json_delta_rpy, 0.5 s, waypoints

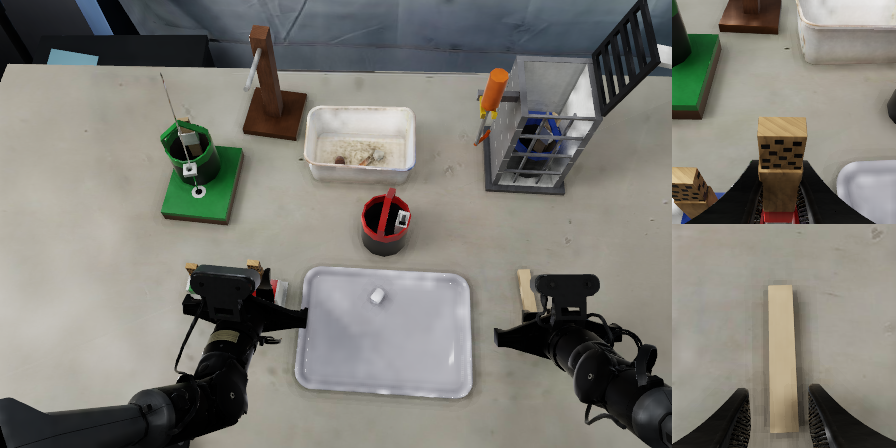R 252 -257 44, 57 5 -82, 8 -100 0, 30. L 275 150 104, 86 -6 -51, -8 -100 -1, 17. Camera -3 4 850, 44 5 -90, 5 -100 -3

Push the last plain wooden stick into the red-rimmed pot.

{"right": {"position": {"x": -1.0, "y": -3.4, "z": -28.2}, "rotation": {"roll": -0.4, "pitch": 0.4, "yaw": -0.4}}, "left": {"position": {"x": -0.2, "y": -1.3, "z": -1.3}, "rotation": {"roll": -0.6, "pitch": -0.2, "yaw": -0.5}, "grip": 0.00}}
